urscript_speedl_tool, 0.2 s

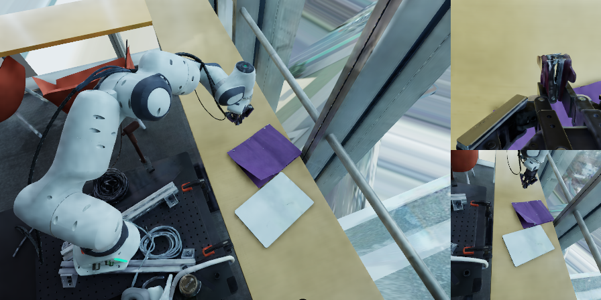R 61 987 743, -2 100 4, 92 0 39, 22. Camera 1107, 0 86 51, 100 0 0

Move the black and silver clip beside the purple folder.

speedl(in_tool([0.074, 0.021, 0.161, -0.01, -0.02, 0.01]), a=5)
rq_move(255)
